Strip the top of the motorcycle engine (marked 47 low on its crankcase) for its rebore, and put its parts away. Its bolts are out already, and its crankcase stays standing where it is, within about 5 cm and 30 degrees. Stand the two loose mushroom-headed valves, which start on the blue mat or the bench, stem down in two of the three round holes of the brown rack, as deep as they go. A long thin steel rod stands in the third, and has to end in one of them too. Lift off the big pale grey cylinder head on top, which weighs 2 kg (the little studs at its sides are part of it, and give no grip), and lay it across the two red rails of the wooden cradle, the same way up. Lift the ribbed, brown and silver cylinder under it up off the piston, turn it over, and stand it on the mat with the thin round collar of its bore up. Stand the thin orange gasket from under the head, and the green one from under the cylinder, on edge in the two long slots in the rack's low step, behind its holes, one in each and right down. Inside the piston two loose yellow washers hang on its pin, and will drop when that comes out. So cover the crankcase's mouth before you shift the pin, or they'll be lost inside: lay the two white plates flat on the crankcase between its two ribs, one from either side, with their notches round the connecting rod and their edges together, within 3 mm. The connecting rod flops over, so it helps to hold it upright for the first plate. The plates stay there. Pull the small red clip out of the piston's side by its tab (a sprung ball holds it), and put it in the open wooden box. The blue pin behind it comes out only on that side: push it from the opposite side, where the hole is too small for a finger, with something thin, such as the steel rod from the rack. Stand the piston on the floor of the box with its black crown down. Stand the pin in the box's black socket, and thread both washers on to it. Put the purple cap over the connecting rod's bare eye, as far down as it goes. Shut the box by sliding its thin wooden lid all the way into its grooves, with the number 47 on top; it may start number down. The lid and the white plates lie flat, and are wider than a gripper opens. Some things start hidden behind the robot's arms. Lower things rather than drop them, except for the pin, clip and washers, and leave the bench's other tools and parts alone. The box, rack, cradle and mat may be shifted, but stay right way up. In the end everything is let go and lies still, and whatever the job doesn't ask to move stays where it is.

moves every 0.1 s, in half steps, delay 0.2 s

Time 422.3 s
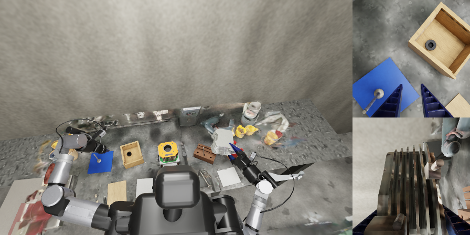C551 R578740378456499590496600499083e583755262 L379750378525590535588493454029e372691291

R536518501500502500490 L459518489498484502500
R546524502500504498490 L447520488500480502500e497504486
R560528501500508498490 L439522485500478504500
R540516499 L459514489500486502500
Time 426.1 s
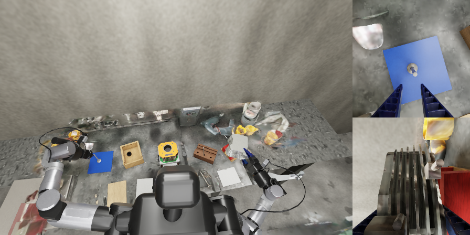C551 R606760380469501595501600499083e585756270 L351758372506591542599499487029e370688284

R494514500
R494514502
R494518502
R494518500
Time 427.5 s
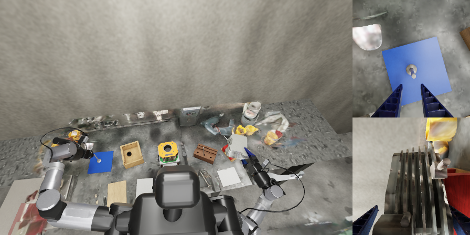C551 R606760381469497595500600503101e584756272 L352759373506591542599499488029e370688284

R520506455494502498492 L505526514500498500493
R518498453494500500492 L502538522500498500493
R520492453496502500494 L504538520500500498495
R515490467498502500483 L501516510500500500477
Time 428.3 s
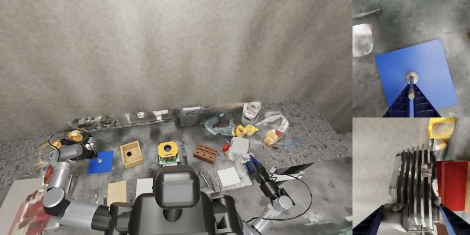C551 R610755366468498595501600502083e585754262 L353769377505591541599500488007e370696288

R507500487 L500500500500500500494
R507502489
R507504489
R507504489
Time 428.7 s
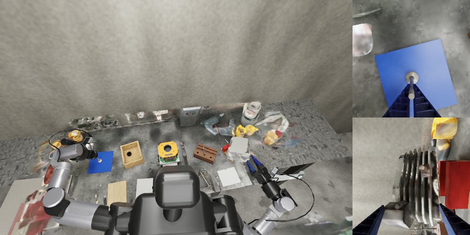C551 R611752364469498595501600503082e585753260 L354769377505591541599500488007e370696288

R505508490
R505522490492500499500
R502524494492500499500
R504528494492502499500
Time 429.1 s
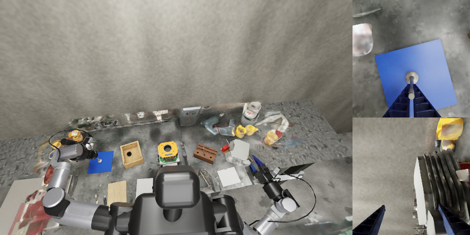C551 R611748363469496595501600504080e586753259 L354769377505591541599500489007e370696288

R504528494492502499500
R504528494492502499500
R504528494494502500500
R502520498
R500514498
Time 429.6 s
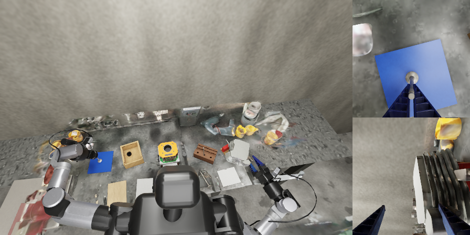C551 R612749363468497595501600503080e586752259 L354769377505591541599499489007e370696288

R498506500
R500504500
hold
hold
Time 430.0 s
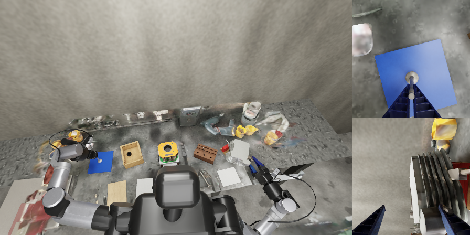C551 R612751362469499595501600502080e586752259 L354769377505591541599500489007e370696288

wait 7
R496506498
R494512496
R493518493
R494518494
R494516498
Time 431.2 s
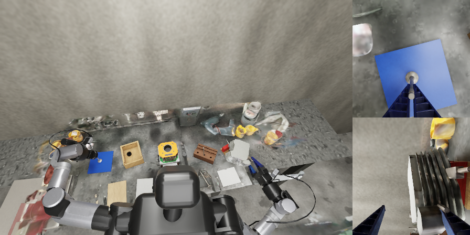C551 R611753362469499595502600502080e585753259 L354769377505591541599500489007e370696288

R494512500
R492506505
R493502511
R491498513
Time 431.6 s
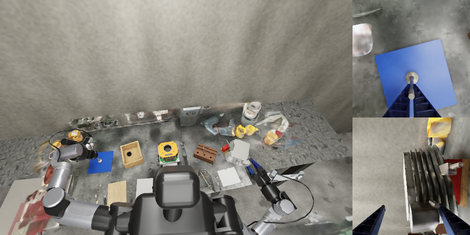C551 R610756362469499595501600502080e584754259 L354769377505591541599500489007e370696288

R489498515
R487498515
R485498515
R485498517
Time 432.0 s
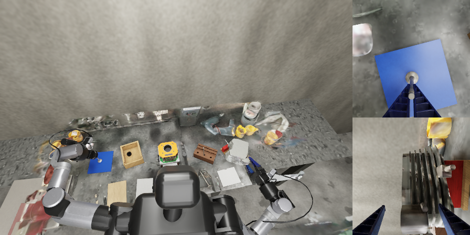C551 R609756364470499595502600501080e583754259 L354769377505591541599500489007e370696288

R482498519
R483496517
R483496517
R483496517
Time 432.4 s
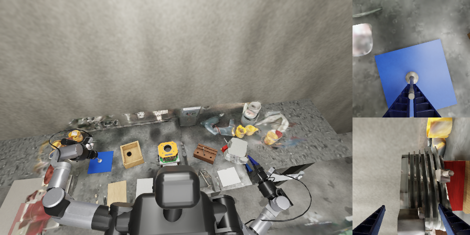C551 R608756366470499595502600501080e583755260 L354769377505591541599500489007e370696288

R483496517
R487496513
R487496513
R485496515
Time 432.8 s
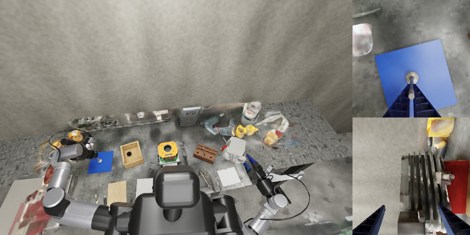C551 R606756369470499595502600501080e582756261 L354769377505591541599500489007e370696288

R485496511
R488496505
R492496503
R492496503
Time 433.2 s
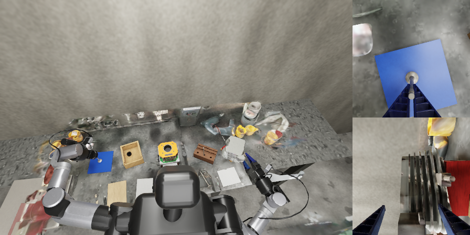C551 R605756371470499595502600501080e582756262 L354769377505591541599499489007e370696288

R492496503
R492496503
R492496503
R492496503
R492496503
R506488480500498502493 L509472507500498496494
R519478457500498502493 L519446514501496492494
R532476450 L519436520503496492494
R521464466500500500485 L530450526503494486494
R508446479500500500485 L547460536502492480494
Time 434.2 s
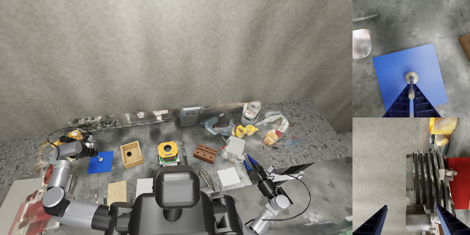C551 R607753366468499595501600501073e583754260 L357763378508591541599496490007e371695289

R501436484500498498492 L555466541502490478494
R501458488 L532476525503494488494
R484464499498496498495 L532480521503494488494
R463460507498494500495 L548474528503490482494
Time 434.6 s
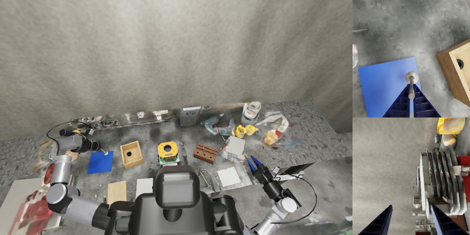C551 R608744361468500595501600501059e586751256 L366755385517589543599483496007e372696295

R453454512498492498500 L559470537506488480494
R469472508 L538480523503494488494
R463478509498496498495 L542480523505494486494
R447480514498494500495 L552476528505488482494
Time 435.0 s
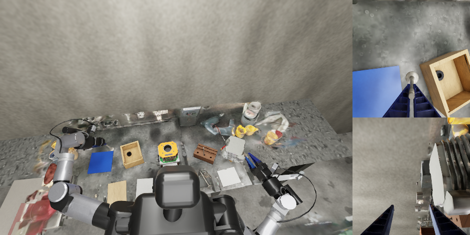C551 R602736363464501593502600499054e587750254 L375751390523585547596472502007e373697297

R433476515498492500500 L562474533508488481494
R459488509 L540484521505494488494
R455490510500494500500e491510507 L541486517507494489494
R443490515498494502500e487512509 L554482524509490483494
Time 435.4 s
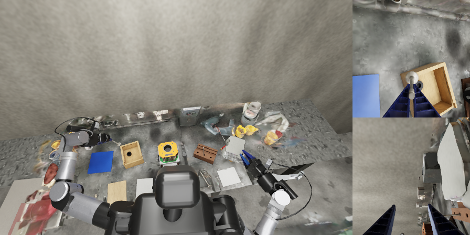C551 R592732365460503592502600498049e587750254 L385747396529580552592461508007e374698298

R428484518500492502500 L562480525511488483494e497518492
R428488518500492500492 L562482523511488483494e495520488
R428492518500492500492 L567486519514492481494
R428492518500492502500 L565488517514490481494
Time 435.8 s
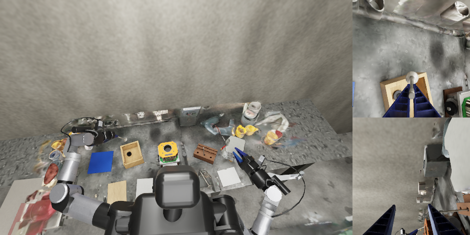C551 R581730369457504590502600496048e585752255 L396743401534572560585450513007e373700296

R428492516500494502500 L567490511512492481494
R426494516500494502500 L568490507513494483494
R426494516500492502500 L566490507515492483494
R426496516502492502493 L568492499514496481494
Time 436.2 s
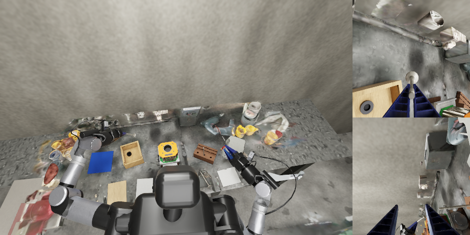C551 R568730372453504588501600496042e584753256 L408740405538562568577438513007e372703294

R426496516502494500493 L571492494512498481494
R427496514500494502500 L569494493512498481494
R427496514500492502500 L571494488512500479494e501530490
R427498514502492502500e480518526 L572496482510502477494e503536490
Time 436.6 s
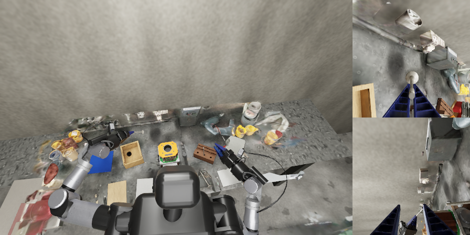C551 R552730376449504586501600495035e582755259 L423737406543547577565425509007e371706290

R427496512502494502500e476520528 L574490482510502477494
R453494506 L543494489505502486494
R456494504502496502494 L545496484501504486494
R443498509500496502494 L556492478504502480494
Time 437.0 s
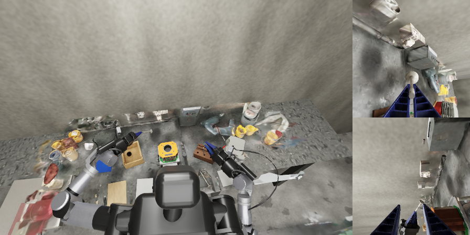C551 R540730379446504584500600495035e579758264 L436735404549534580554416503007e372711289

R427494510502492502500 L570490472506504478494
R453492506502494502500 L544492481503504486494
R454494504 L542488481501504484494
R441496505502496500500 L554486476502504480494e520560496
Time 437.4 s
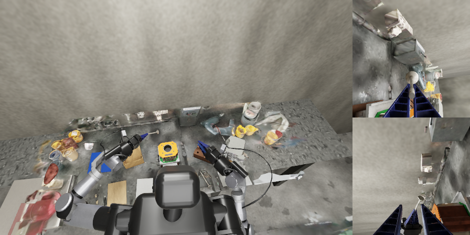C551 R528730381443503582500600496030e576760268 L448733400555525580541409500007e373719288

R426490502504492502500 L567484467502506476494e531576494
R454494502 L540488479501502484494
R454490500e499502516 L538490479499502486494
R442490499500496500500e494502522 L552484472498504480494
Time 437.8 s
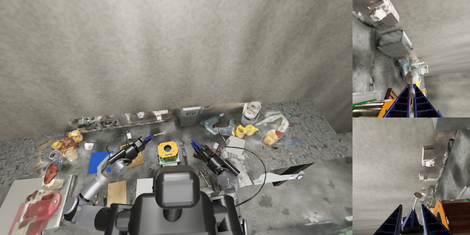C551 R517730382441503581500600497030e571763273 L459730395560516578528404498007e378730287

R430486494502492500500 L559482465498506478494
R454490498 L538488477499504486494
R465486491502498500500 L532492480499502488494
R467484487e506498506 L532492480499502488494
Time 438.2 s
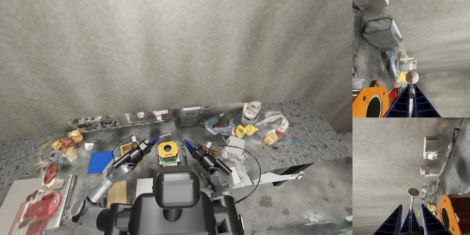C551 R506729382439503579500600497030e569764276 L469727390564508577515401498007e383739286

R469482487504498500500e513496507 L530492480499502488494
R475488488 L523496484497502492494
R481488490 L519498485496502494494
R483488493e507498507 L515498489498502496494
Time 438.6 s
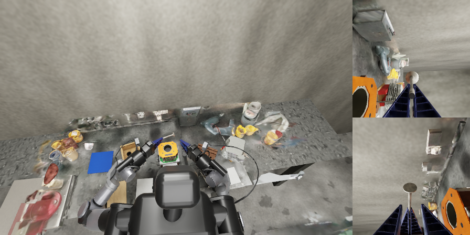C551 R500727381439502579501600498030e568764278 L475725386565503576506400499007e388745285

R486490495e517494507 L513500491498502496494
R488492495 L513500493
R490492495502498500500 L511500493500502496494
R490494495 L511500493
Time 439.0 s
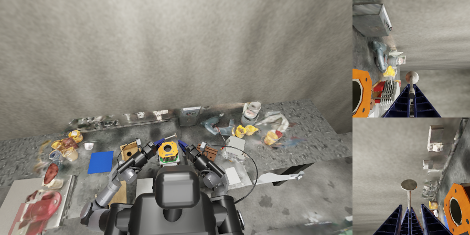C551 R498725380439502579501600498030e569764279 L477724384566501575503400500007e390747284

R490494495 L511502493498500498494e514514495
R490492495e510496505 L511502493498500498494
R494494498e514496505 L504500496
R496496498
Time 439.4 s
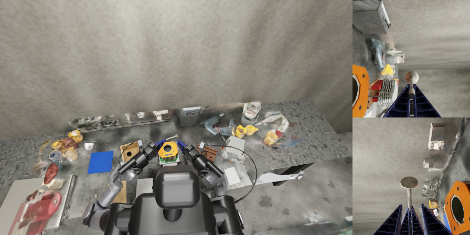C551 R496725379438502579501600499030e568764280 L479724383566500575500400500007e392750284

hold
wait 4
R493494509502498500500
R488492521502496500500
R484498527502496500492
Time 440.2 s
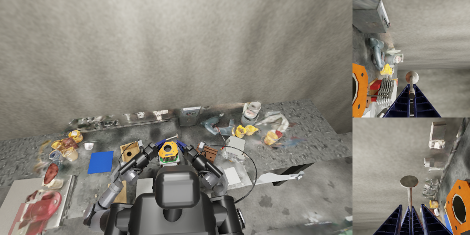C551 R495724379438501578501600499030e570763281 L480724383566500575500400500007e393750284

R484500525500498500492
R482502519500500500495
R487500515
R489502511e511494519
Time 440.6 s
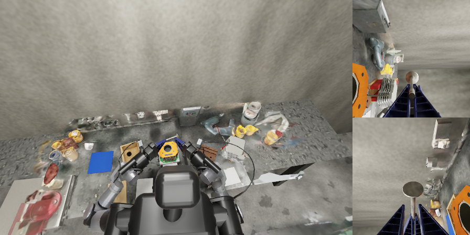C551 R492723384436500577501600501022e569763287 L480724383566500575500400500007e393750284

R491502513e515492519
R491504511
R491502511
R493500509
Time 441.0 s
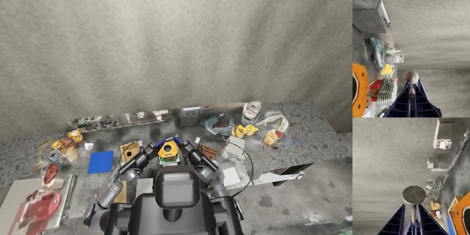C551 R490723386437500577501600501022e569762290 L480724383566500575500400500007e393750284

R496502506498498500478
R500502502498498500478
R502500500500500500491
R502498500500500502494
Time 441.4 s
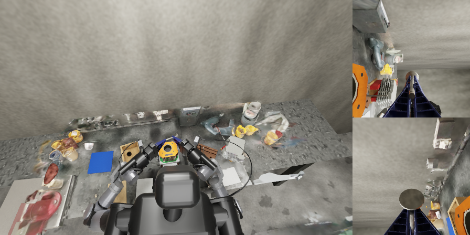C551 R488723388436500577501600500009e568762292 L480723383566499575499400500007e393750284

R502498500500500502494
R502498500500500500494
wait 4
L500500500500500500516
L500500500500500500517
L500500500500500500512
R496504500
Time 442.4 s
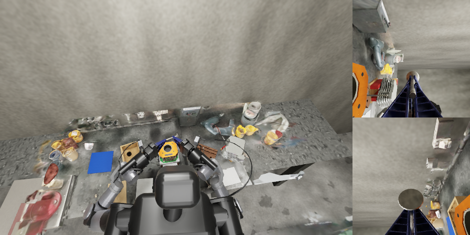C551 R489723388436500577501600500007e569762292 L480724383566500575500400500015e393750284

R496504500
R498504500
hold
hold
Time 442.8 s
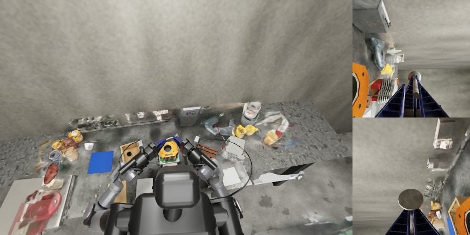C551 R489723388436500577501600500007e569762293 L480724383566500575500400500022e392749283

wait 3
R517500507 L478500478
R535498517 L457498458500504500500
R546498524 L450498452
R533478517 L442496467500512500512
R519458510 L435496479500522500512
R510456503 L426506500498516504507e435204555
